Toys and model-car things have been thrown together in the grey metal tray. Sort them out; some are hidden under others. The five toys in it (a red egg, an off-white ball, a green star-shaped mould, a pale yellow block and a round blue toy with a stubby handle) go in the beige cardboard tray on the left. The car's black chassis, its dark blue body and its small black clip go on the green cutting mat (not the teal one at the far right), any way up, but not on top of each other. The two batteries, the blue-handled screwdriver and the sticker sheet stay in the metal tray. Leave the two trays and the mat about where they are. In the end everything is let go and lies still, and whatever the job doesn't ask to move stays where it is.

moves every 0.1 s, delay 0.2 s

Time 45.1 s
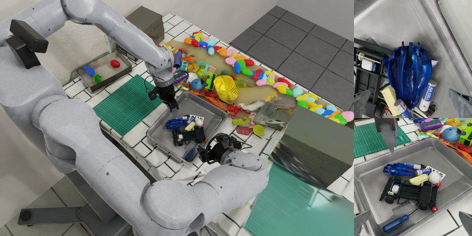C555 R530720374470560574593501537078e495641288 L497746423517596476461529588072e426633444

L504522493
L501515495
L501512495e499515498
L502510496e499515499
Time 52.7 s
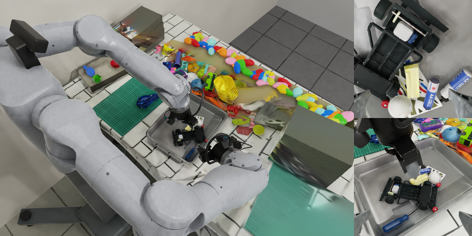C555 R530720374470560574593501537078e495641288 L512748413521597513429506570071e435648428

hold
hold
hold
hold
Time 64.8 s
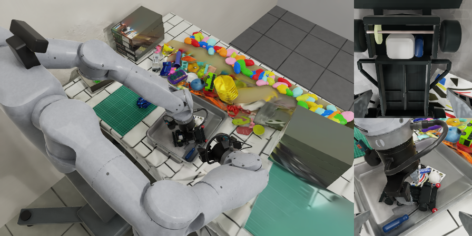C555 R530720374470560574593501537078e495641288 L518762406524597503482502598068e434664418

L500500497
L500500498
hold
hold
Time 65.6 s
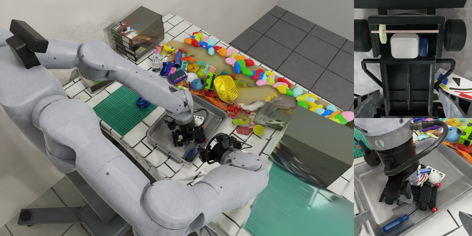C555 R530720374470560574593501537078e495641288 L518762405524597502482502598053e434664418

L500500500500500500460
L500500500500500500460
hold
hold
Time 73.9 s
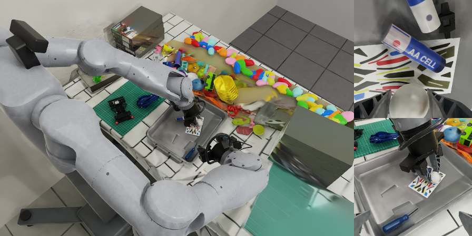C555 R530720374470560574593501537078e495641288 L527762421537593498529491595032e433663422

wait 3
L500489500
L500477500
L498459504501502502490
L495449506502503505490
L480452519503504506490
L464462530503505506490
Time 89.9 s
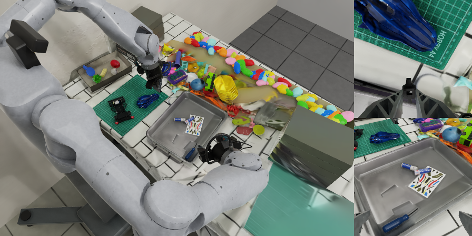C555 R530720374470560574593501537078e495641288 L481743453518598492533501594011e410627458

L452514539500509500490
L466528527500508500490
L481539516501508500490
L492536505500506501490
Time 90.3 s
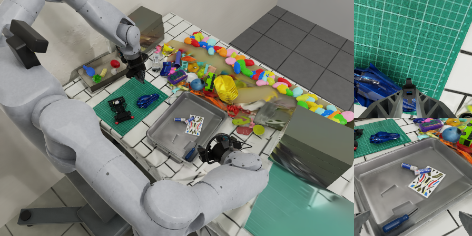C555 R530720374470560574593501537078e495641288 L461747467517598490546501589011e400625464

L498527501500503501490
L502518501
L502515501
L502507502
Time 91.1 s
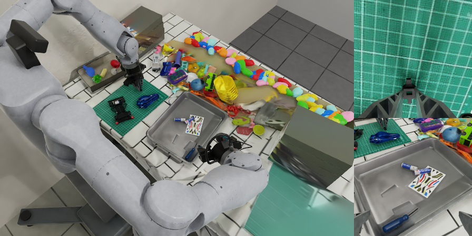C555 R530720374470560574593501537078e495641288 L458763470515598489553501585011e402636464

L502499502
L502499501
L501499501
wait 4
L500500500500500500514
L500500500500500500514
L500500500500500500511
hold
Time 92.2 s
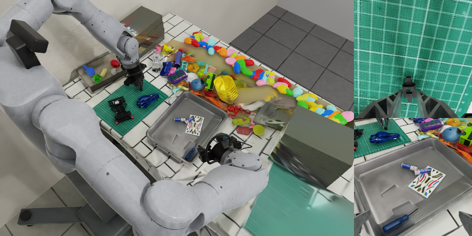C555 R530720374470560574593501537078e495641288 L458763470516598489553501585018e403636464

hold
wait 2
L500491500
L499481501
L498469503
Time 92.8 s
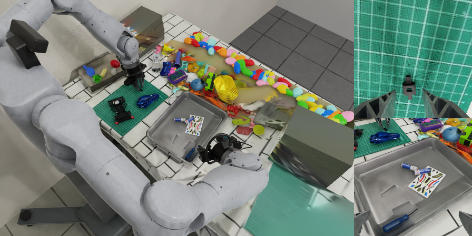C555 R530720374470560574593501537078e495641288 L458762470516598489553501585024e402635464

L497461504
L498459504
L498460503
L498468502
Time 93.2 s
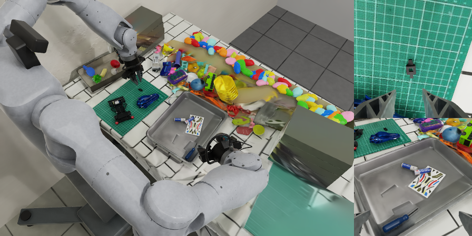C555 R530720374470560574593501537078e495641288 L457750470515598489553501585024e399626464

L498475502
L498488502
L499496501
hold
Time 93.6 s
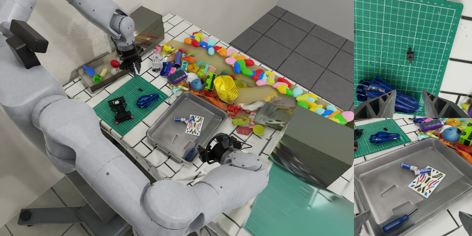C555 R530720374470560574593501537078e495641288 L457738471516598489553501585024e395617464

hold
hold
hold
hold
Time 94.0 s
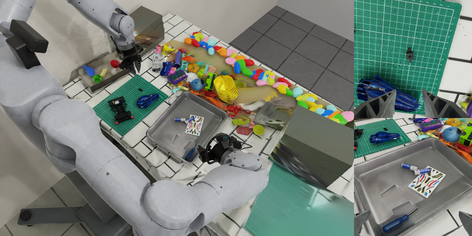C555 R530720374470560574593501537078e495641288 L457738471516598489553501585024e395616464

hold
hold
hold
hold
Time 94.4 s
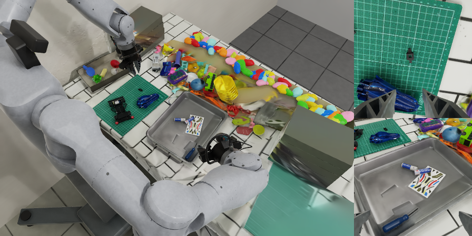C555 R530720374470560574593501537078e495641288 L457738471516598489553501585024e394617464

hold
hold
hold
hold
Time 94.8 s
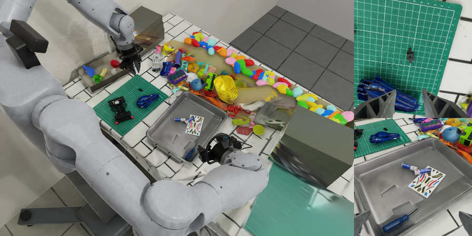C555 R530720374470560574593501537078e495641288 L457738471516598489553501585024e394617464

done
